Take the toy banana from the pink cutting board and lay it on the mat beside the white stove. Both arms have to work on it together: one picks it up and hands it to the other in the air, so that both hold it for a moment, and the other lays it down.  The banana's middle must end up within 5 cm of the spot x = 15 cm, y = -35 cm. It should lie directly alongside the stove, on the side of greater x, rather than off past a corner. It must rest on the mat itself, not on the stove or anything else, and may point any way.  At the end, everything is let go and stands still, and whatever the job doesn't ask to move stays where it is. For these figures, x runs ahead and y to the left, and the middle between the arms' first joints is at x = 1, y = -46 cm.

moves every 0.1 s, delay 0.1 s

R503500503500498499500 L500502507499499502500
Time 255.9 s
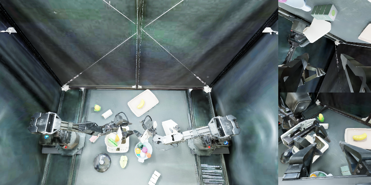C563 R502756319427546551563514577062 L501768318591535520466538586061

R505500507500495499500 L500502514498499503500
R510498513501491498500 L500506527496498507500
R515492523502489499500 L503507537496496509500
R516491524502489499500 L504506537497496509500
R517492525503488499500 L506507537498496510500
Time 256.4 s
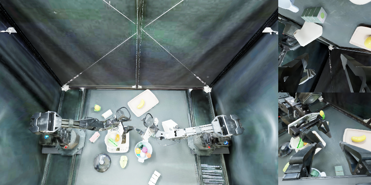C563 R506757323424549543554510584062 L500771327587545521459539582061

R518494527503486499500 L507508537499497512500
R519495527503486499500 L508509537500497513500
R521496531503486499500 L509510538502496513500
R522498533504486499500 L510510538503495514500
R519498530503487500500 L509508533503495512500
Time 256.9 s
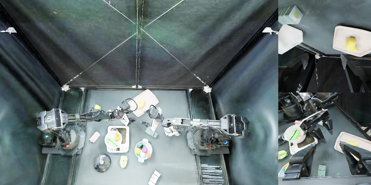C563 R513757334419550529535502594062 L502778343575562525447532579061

R519500531503487500500 L510508532505495512500
R519501532504486500500 L512509532507495512500
R518502532503487500500 L512507530507495511500
R517506533501486500500 L512506530508495510500
R514506535501484501500 L512506530509494509500
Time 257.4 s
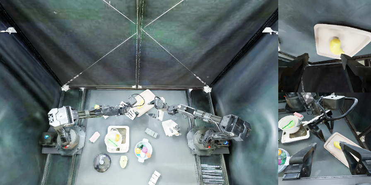C563 R522760348415551515514495599062 L505785356558573535436516575061

R511504531501487502500 L511504525508495507500
R510503531500487504500 L509500518506496505500
R507503527499486505500 L508496512505497503500
R507502526499487505500 L508495509504498501500
R505499519499493504500 L507493505
